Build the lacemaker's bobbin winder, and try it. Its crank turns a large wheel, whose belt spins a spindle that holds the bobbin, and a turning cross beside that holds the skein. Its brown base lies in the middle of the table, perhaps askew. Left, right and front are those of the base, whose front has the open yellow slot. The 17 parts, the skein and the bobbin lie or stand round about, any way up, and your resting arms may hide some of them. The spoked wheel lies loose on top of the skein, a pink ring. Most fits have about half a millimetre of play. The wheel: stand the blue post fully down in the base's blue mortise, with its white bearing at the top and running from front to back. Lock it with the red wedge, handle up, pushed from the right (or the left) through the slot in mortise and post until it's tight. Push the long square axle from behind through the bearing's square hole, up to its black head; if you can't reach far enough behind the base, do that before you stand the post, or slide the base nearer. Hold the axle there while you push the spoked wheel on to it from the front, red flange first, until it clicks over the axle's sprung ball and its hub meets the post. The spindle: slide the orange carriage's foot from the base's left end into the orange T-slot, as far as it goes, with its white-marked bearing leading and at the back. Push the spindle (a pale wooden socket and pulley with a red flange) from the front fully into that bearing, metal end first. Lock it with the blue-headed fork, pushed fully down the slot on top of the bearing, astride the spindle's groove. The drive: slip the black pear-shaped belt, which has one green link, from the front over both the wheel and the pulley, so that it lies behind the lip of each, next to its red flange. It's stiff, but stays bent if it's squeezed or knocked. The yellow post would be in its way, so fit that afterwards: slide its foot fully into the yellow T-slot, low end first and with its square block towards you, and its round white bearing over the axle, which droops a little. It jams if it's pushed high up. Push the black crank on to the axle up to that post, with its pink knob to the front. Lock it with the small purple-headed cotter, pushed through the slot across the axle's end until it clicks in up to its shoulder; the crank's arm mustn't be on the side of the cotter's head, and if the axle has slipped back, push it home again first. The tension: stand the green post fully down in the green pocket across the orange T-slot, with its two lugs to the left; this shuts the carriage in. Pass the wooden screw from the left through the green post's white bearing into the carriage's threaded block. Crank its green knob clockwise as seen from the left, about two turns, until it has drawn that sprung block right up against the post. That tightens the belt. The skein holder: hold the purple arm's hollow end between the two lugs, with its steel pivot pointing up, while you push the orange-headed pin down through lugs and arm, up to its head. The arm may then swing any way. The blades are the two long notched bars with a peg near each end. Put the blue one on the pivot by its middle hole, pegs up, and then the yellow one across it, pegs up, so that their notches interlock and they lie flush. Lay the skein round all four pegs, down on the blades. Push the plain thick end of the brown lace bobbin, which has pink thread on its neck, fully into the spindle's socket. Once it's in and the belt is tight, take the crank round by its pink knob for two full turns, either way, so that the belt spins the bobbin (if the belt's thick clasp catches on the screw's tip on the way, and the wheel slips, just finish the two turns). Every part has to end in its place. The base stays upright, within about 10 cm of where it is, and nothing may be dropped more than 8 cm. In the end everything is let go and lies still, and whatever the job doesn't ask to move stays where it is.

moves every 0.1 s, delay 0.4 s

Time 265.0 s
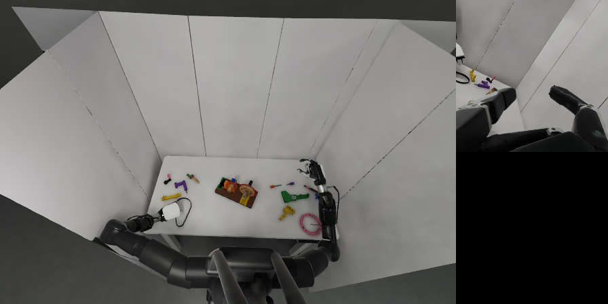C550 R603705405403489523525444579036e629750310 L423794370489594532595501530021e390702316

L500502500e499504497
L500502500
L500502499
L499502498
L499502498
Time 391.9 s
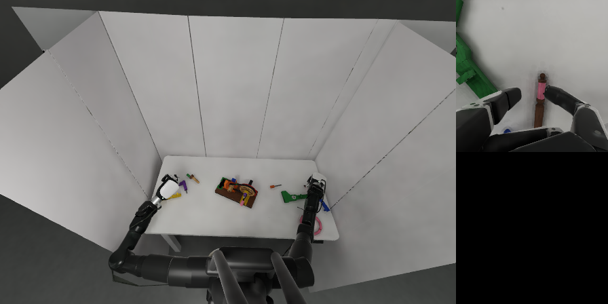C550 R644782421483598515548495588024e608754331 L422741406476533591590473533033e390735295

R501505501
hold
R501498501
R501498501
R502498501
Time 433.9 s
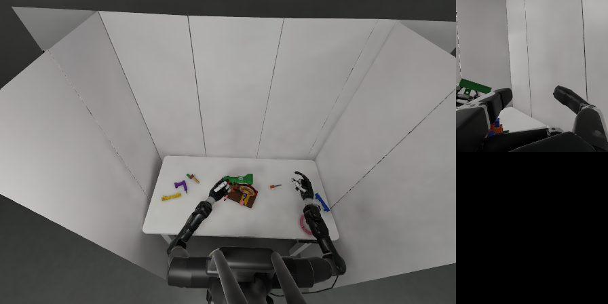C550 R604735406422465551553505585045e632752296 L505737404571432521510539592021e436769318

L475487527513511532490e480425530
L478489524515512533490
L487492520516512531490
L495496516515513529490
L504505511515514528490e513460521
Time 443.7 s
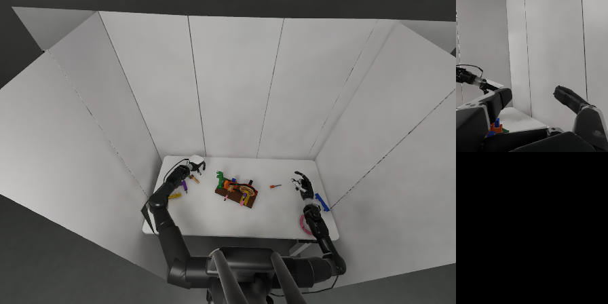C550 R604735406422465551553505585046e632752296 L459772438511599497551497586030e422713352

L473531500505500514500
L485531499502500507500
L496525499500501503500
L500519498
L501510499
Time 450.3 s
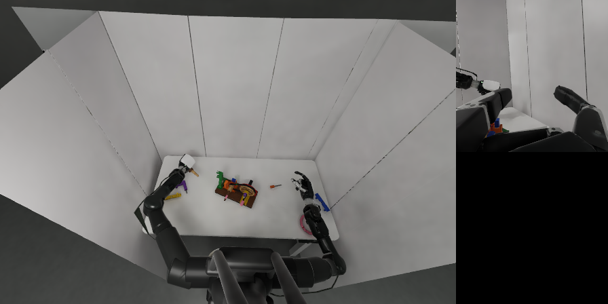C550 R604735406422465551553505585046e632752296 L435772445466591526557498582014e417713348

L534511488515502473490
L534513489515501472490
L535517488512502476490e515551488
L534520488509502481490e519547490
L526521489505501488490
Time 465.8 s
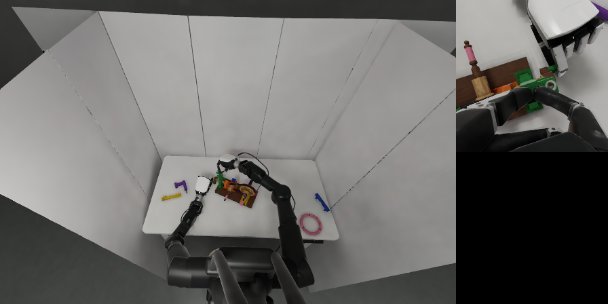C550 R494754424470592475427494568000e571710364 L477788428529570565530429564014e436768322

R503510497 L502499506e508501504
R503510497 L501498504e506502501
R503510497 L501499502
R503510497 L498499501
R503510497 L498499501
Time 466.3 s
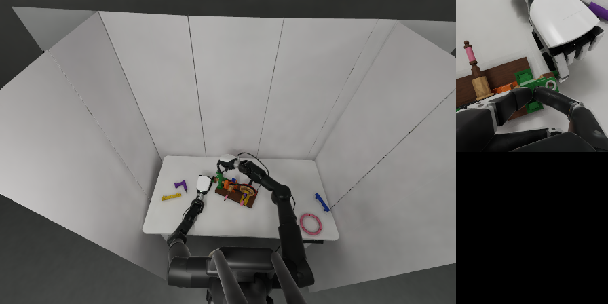C550 R494754424470592475427494568000e571710364 L478789431528571565530429564014e438768325

R503510497 L498499501
R503510497 L498499500
R503510497 L498499501
R503510497 L498499501
R503510497
R503510497
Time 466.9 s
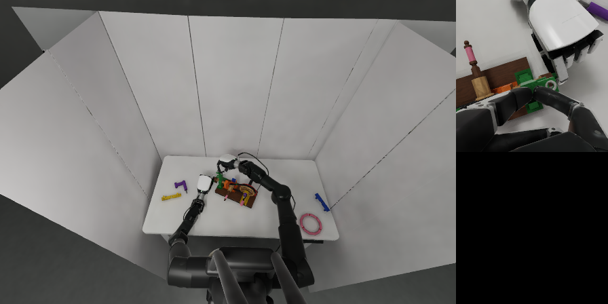C550 R494754424470592475427494568000e571710364 L479789431529571565530429564014e440768325

R503510498
R503510498
R503510497
R503510497 L503500504
R503510497 L506500507
R503510497 L508497509
R503510497 L508496510
R503510497 L507493510
R503510497 L507492509
R503510497 L506490507
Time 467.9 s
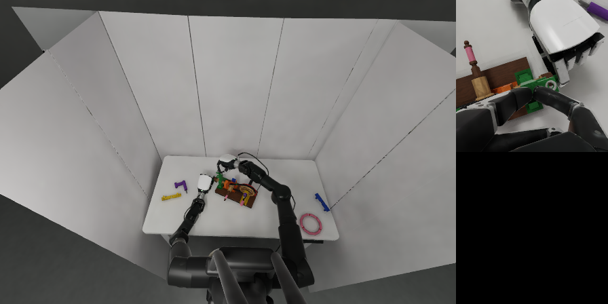C550 R494754424470592475427494568000e571710364 L480789433528571565530429564014e441768326

R503510497 L506487506
R503510498 L506486504
R503510498 L505485502
R503510497 L504487499
R503510497 L503488497
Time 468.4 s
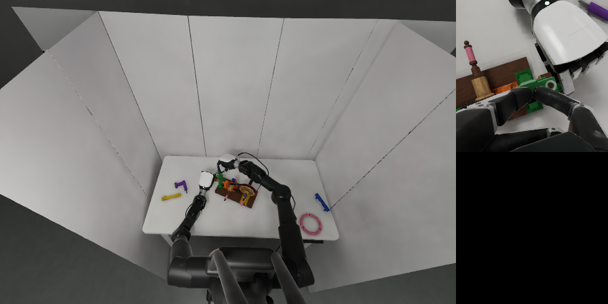C550 R494754424470592475427494568000e571710364 L482786437528571565530430564014e443766330

R503510497 L502490495e499504494
R503510497 L499493494e499506492
R503510497 L499497496
R503510497 L500501497
R503510497 L500504498
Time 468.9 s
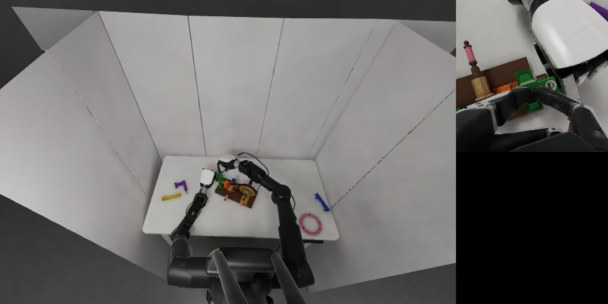C550 R494754424470592475427494568000e571710364 L484778437529570566530428563014e442765330

R503510497 L500504498
R503510497 L500504499
R503510497 L500504499
R503510497 L500503499
R503510497 L500502499
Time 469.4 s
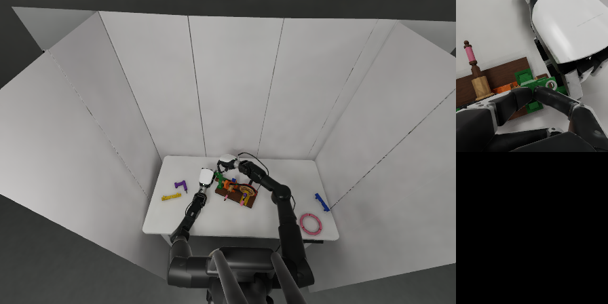C550 R494754424470592475427494568000e571710364 L483776436529570565530428563014e442766329

R503510497 L501502499
R503510497 L501502499
R503510497
R503510497
R503510497
R503510497 L499497497
R503510497 L498493493
R503510497 L498491491
R503510497 L496493490
R503510497 L495495489
R503510497 L495497488e499509486
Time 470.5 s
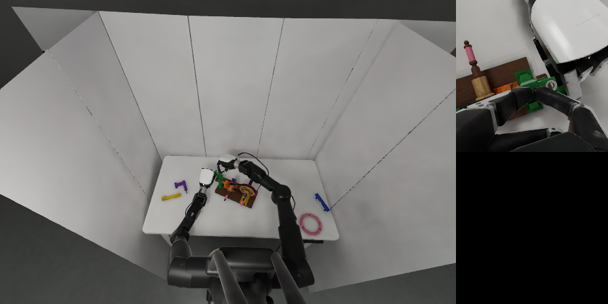C550 R494754424470592475427494568000e571710364 L484776436529570565530429564014e441767328

R503510497 L494499487e501510485
R503510497 L494502487
R503510497 L497504487
R503510497 L497505488
R503510497 L497507489
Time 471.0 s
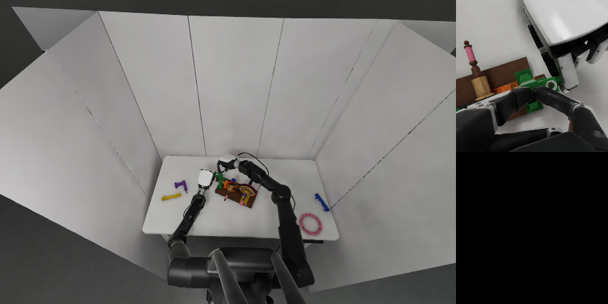C550 R494754424470592475427494568000e571710364 L482773431528570565531429563014e438769323

R503510497 L498509489
R503510497 L498512491e505508488
R503510497 L499514492e507508490
R503510497 L500514494
R503510497 L500514496
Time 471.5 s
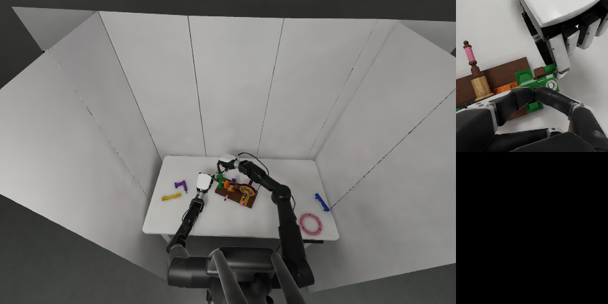C550 R494754424470592475427494568000e571710364 L480774426529570565530429563014e438771318

R503510497 L501509498
R503510497 L502508499
R503510497 L502508500
R503510497 L502509501
R503510497 L502506501
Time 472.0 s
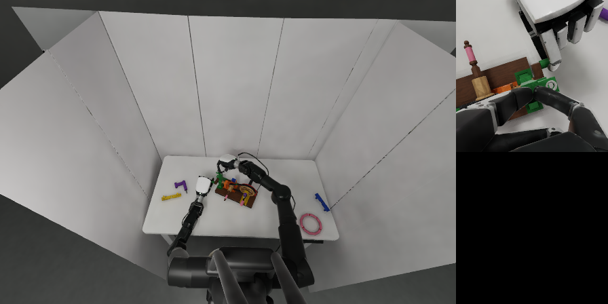C550 R494754424470592475427494568000e571710364 L479780423529570565530429563014e439774314

R503510497 L503505502
R503510497 L503506503
R503510498 L504507504
R503510498 L503504504
R503510497 L503502502
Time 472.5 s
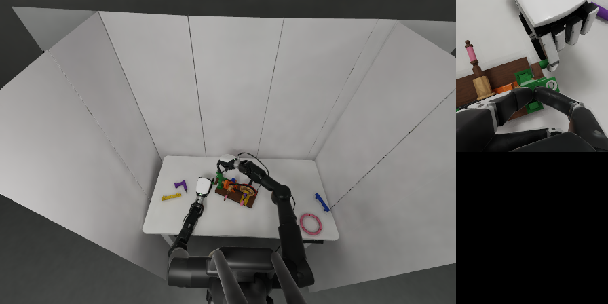C550 R494754424470592475427494568000e571710364 L479783423528570565529429564014e440774314

R503510497 L502500501
R503510497 L502500501
R503510497 L502500501
R503510497 L502500501
R503510497 L502500501
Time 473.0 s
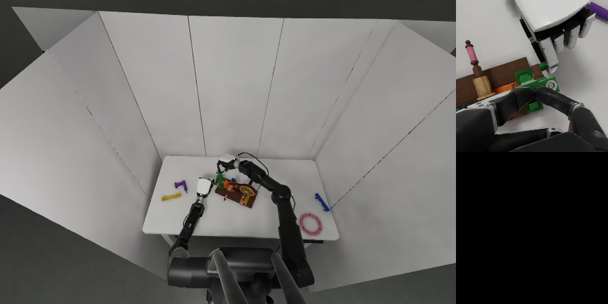C550 R494754424470592475427494568000e571710364 L479785424528570566529429564014e441774315

R503510497 L502499500
R503510498
R503510498
R503510497
R503510497
R503510497
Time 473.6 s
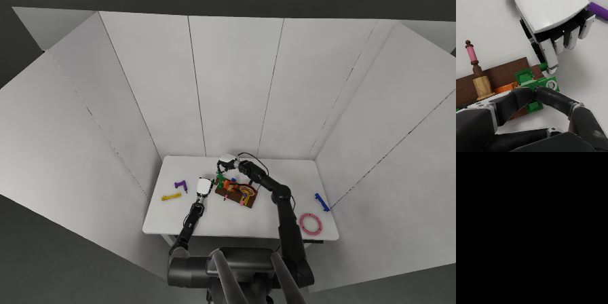C550 R494754424470592475427494568000e571710364 L480785424528570565530429564014e441774315

R503510497 L502504503
R503510497 L503508506
R503510497 L505508509
R503510498 L505507510
R503510498 L505505511
R503509497 L506503512
R503510497 L506501513
R503510497 L506499513
R503510497 L505497512
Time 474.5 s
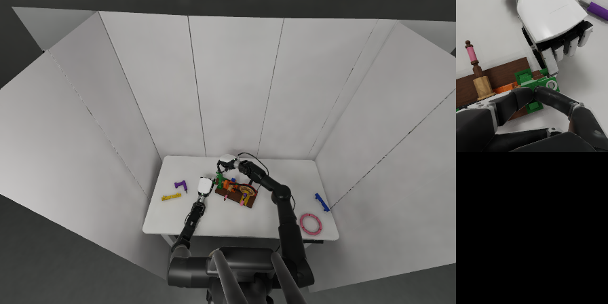C550 R494754424470592475427494568000e571710364 L481788427529570565530429564014e444773318

R503510497 L505495512
R503510498 L504493511
R503510498 L504492511
R503509497 L503489509
R503510497 L503487508
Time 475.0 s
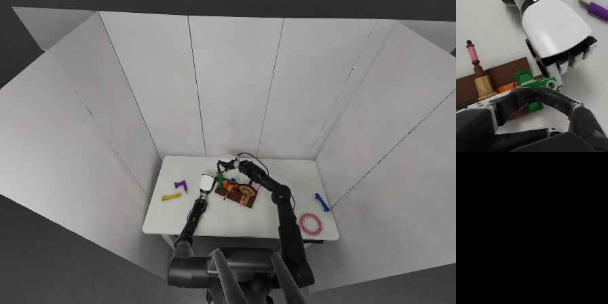C550 R494754424470592475427494568000e571710364 L484788432529570565530429564014e447771324

R503510497 L501486506
R503509497 L500486504
R503510498 L499485502
R503510498 L498485500
R503509497 L498484498
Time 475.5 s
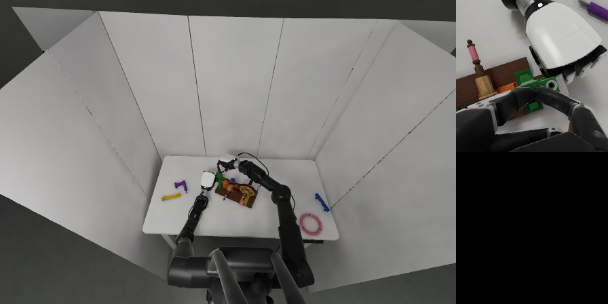C550 R494754424470592475427494568000e571710364 L485784436528571565530429564014e448769327

R503510497 L498484496
R503510497 L496487494
R503510498 L495488492
R503510498 L494490490
R503510497 L494492489
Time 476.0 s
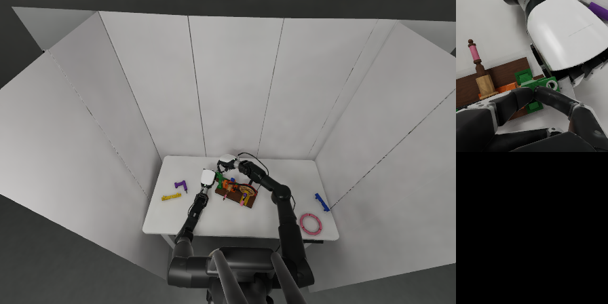C550 R494754424470592475427494568000e571710364 L485778436528571565531429564014e447769327

R503509497 L494495488
R503509497 L494497487
R503510497 L495499491
R503510498 L495501492
R503510498 L495501492e501506490
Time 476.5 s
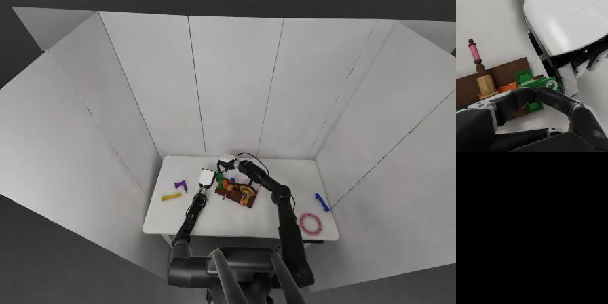C550 R494754424470592475427494568000e571710364 L484773433528570565531429563014e443770324

R503510497 L495502491e501506489
R503509497 L496503491
R503510497 L496504491
R503510498 L496504492
R503510498 L496503494
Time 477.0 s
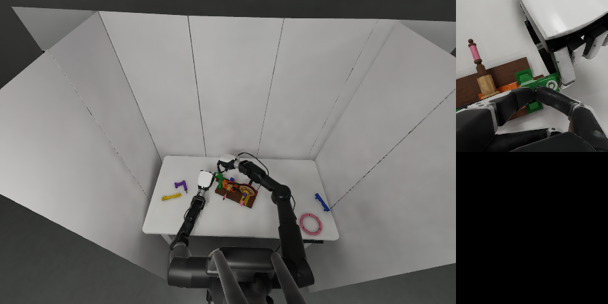C550 R494754424470592475427494568000e571710364 L482773429528570565531429563014e441771321

R503509497 L497502496
R503509497 L498502497
R503509497 L498501498
R503510498 L498501499
R503510498 L499501499
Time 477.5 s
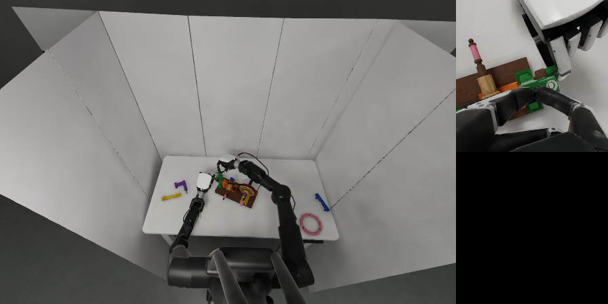C550 R494754424470592475427494568000e571710364 L481774427529570565530429563014e441773318

R503510497 L499501499
R503510497
R503510497
R503509498
R503509498
R502510497
R503509497
R503510497
R503510498 L500504496
R503509498 L499508492
R503509497 L498512491
R503510497 L498515492
R503509498 L500517494
R503510498 L501517495
R502509497 L502518498
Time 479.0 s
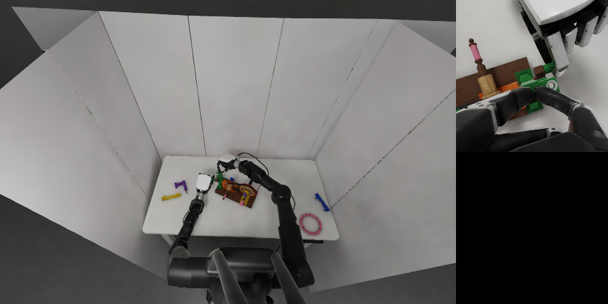C550 R494754424470592475427494568000e571710364 L480775425529570566529428563014e441774316

R502509497 L501520500
R502509498 L502522502
R503509498 L504522504497500501490
R502509497 L504516507
R502509497 L504511508
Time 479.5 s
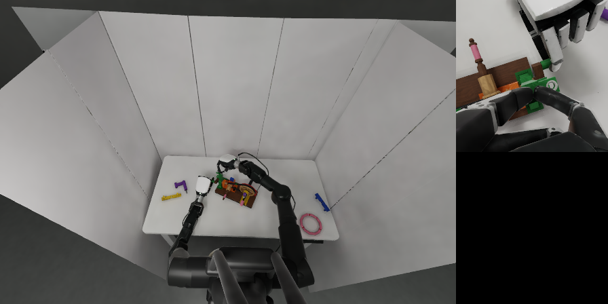C550 R495754424470592475427494568000e571710364 L479778423530568567529426561014e441775314

R502509497 L504509507
R502509497 L504506508
R502509497 L504505508
R501509497 L504504509
R502510497 L504503508
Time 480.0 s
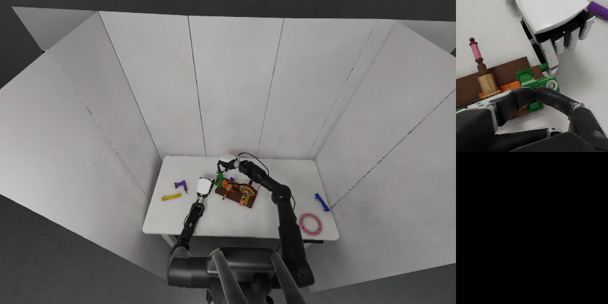C550 R495754424470592475427494568000e571710364 L480786425529569566530428563014e443775315

R502509497 L503501505
R502509497 L502500503
R502509497 L501500502
R502509497 L501500502
R502509497 L501499502
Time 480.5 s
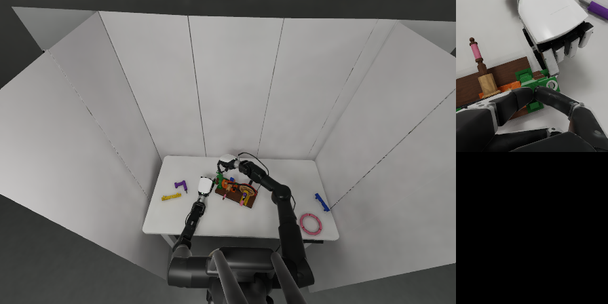C550 R495754424470592475427494568000e571710364 L481788427529570565530428563014e445774318

R502509497 L501499502
R501509497
R502509497
R502509497
R502509497
R502509497
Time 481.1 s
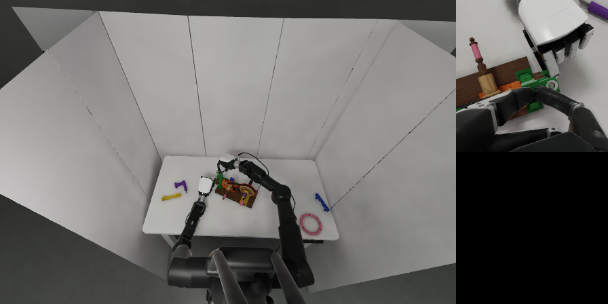C550 R495754424470592475427494568000e571710364 L482788427529570565530429563014e445774319

R502509497
R501509497
R502509497 L501501503
R502509497 L502502505
R502509497 L503502507
R502509497 L503501507
R502509497 L502500505
R502509497 L501499505
R502509497 L501499506
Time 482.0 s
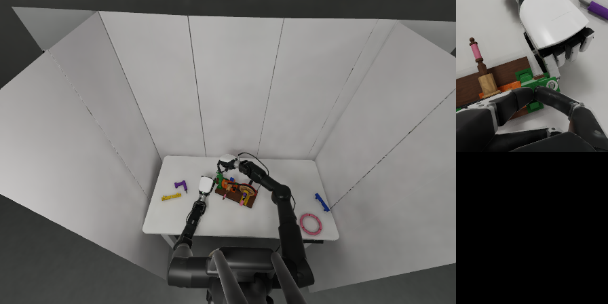C550 R495754424470592475427494568000e571710364 L482788429529570565530429564014e446773320

R502509497 L501499505
R502509497 L500499502
R501509497
R501509497
R501509497
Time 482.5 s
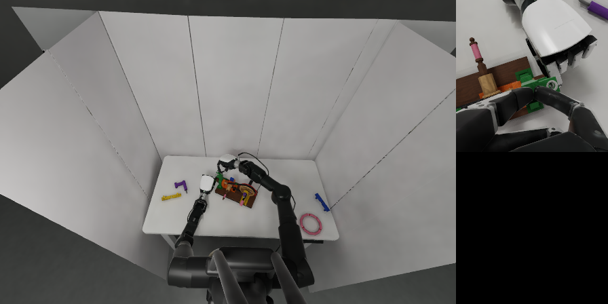C550 R495754424470592475427494568000e571710364 L483788432529570565530429564014e448772323

R502509497
R502509497
R501509497
R501509497
R501509497
R501509497
R502509497
R501509497
R501509497
R502509497 L501500503
R501509497 L502499505
R501509497 L502497507
R501509497 L502495508
R501509497 L502493508500499500490
R501509496 L503492508
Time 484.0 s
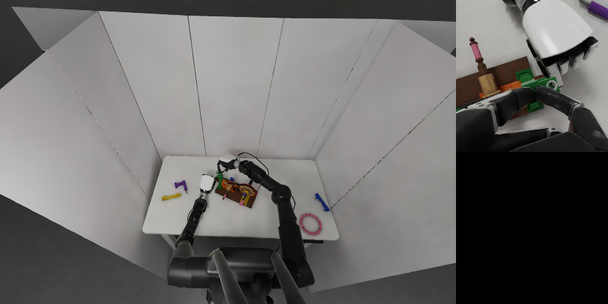C550 R495754424470592475427494568000e571710364 L484788432529570565530429563014e448772324

R501509496 L503493506
R501509497 L502494505
R501509497 L502495504
R501508496 L502494503
R501508496 L502494503
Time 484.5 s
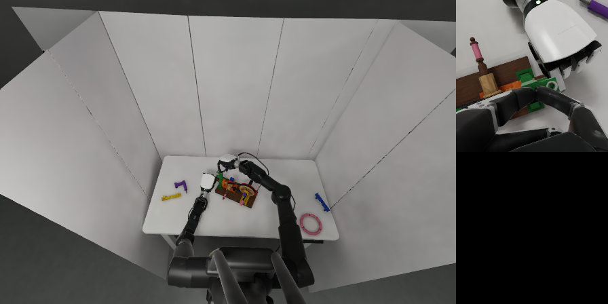C550 R495754424470592475427495568000e571710364 L485787434529571565531429564014e449770325

R501508497 L501496503
R501508497 L501495503
R501509497 L501496503
R501508496 L501496503
R501508496 L501495503
R501509497 L501495503
R501508497 L501496503
R501508497 L501496503
R501509496 L501495503
R501508497 L501495503
R501508497 L501498502500499500522
R501508496 L500500500500500500522
R501508496 L500499500500500500513
R501508497 L498500500500500500505
R501508497 L498501500
R501509497 L498501500
R501509497 L498500500
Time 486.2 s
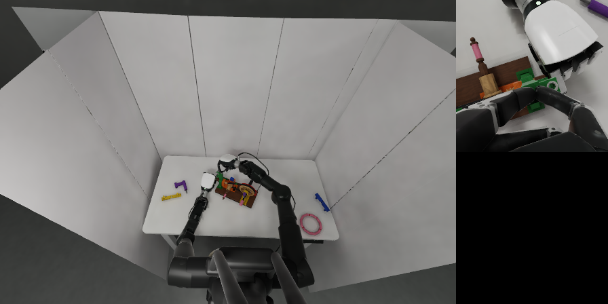C550 R495754424470592475427495568000e571710364 L485787435528571565531429564025e449770326

R501508497 L498500500
R501508496 L498501500
R500508496
R501508497
R501508497
R500508496
R500508496
R500508496
R500508495
R500508496
R501508497
R501508496
R500508496
R501508497
R501503497
R501498497499500499500
R504490498499500500500
R506482498500501501500
R520483495501503503500
R535485494501506505500
R556493492500509507500
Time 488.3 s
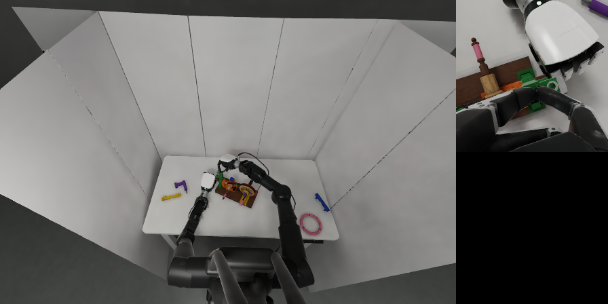C550 R495754424471592475427496568000e573710364 L485787435529571565531429564026e449770326

R569500488499511507500
R578505485499512507500
R579506483499512507500
R579506482499512507500
R579506483499512507500e565500456
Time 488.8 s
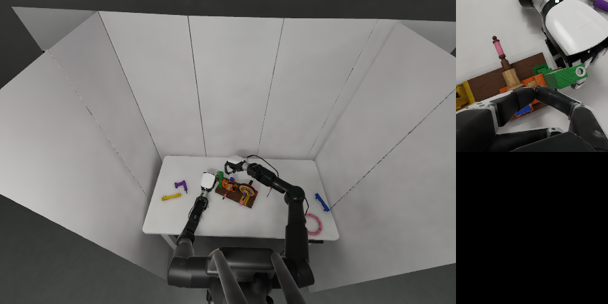C550 R509751419464591477433492573000e590710360 L485787435529571565531429564026e449770326

R579506483499513507500e560496452
R580507483499513506500
R579508482498512506500
R579507483499512506500
R580506484500513506500
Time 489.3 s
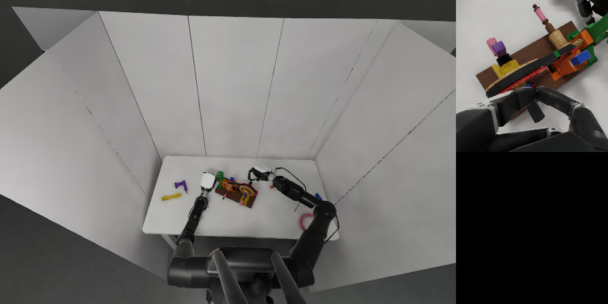C550 R544754409450585485449485585000e623714342 L485787435529571565531429564026e449770326

R582507484499514506500
R577508485499513506500
R574507487499513505500
R553504491499509503500
R537502495500506501500
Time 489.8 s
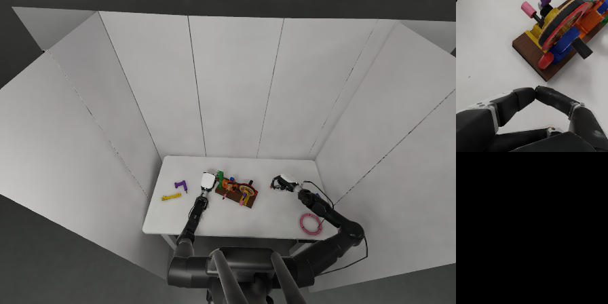C550 R579758399439579493466482592000e642712319 L485787435529571565531429564026e449770326

R517497499501503501500
R505495501
R501494503
R500493504
R500493504
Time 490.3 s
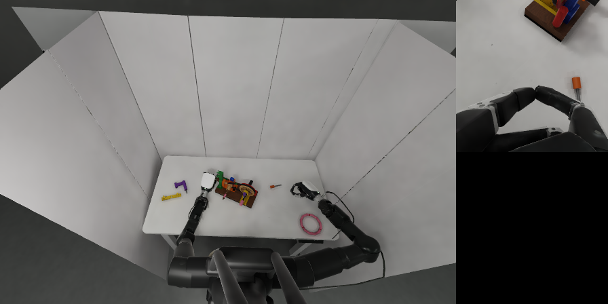C550 R605761393434576501481483597000e648709304 L485787435529571565531429564026e449770326

R500495503
R500497502
R500498501
hold
hold
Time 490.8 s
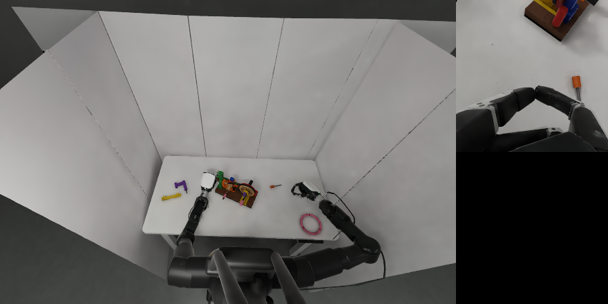C550 R605761393434575502482482597000e648709304 L485787435529571565531429564026e449770326

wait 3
L497497499
L495495499
L486490498
L478487497500499501500
L471481502500495507500
L470479506500492512500
L471477514501487519509
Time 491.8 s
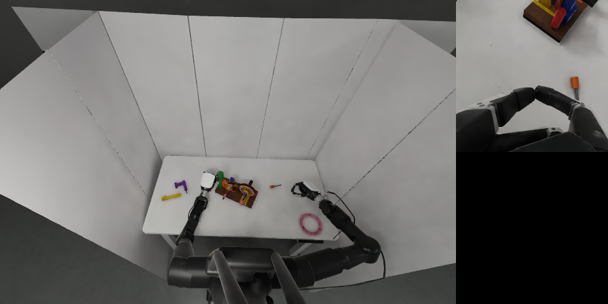C550 R605760393434575502482481597000e648709304 L485785435529570565531429563026e448770326

L473477519500483524509
L476476522499480526506
L477477522499479525500
L477479520499478521500e530490524
L476484518499478519500e539491523
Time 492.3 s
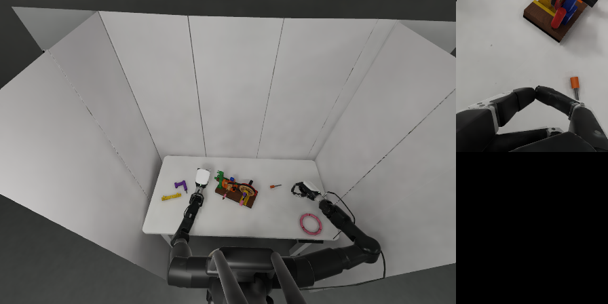C550 R605760393434575502482481597000e648709304 L470779438504575566535437569030e443768326

L476492512497478511500
L475496508496478508500
L472496503496479504500e545488517
L473502500495480499500
L469509491492479492500
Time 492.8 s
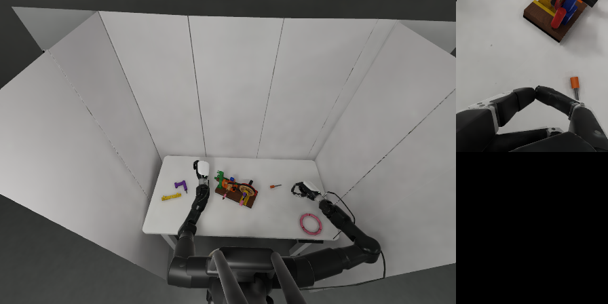C550 R605760393434575502482481597000e648709304 L454770447448564556529452583031e453763336

L464511484490479487500
L461512474487480483500
L461515466485481480500
L469520462485485480500
L479525464486488480500
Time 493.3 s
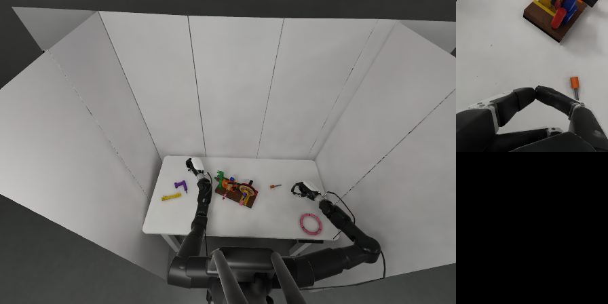C550 R605760393434575502482481597000e648709304 L436771446430566525498462593031e467758343

L488528474490493487500e500503497
L492530483494496493500e503504497
L498524491497498496500
L504519495498500498500
L503509498
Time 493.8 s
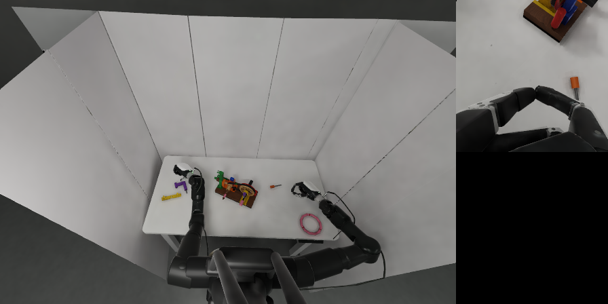C550 R605760393434575502482481597000e648709304 L422782431452587489466494594031e464756344

L501505499
L501503499
L501502499
hold
hold
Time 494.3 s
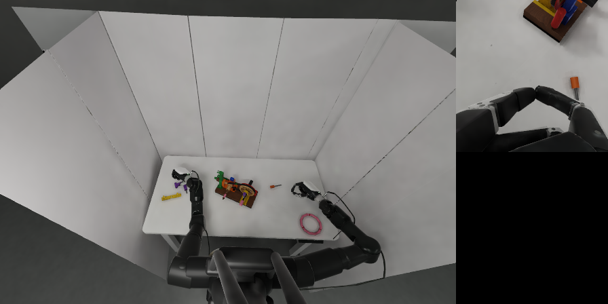C550 R605760393434575502482481597000e648709304 L421790427456588484464499593031e465757343

L500504499
L500506499
L499508499
L499510499
L498509498
L498507498
L498506499e504499501
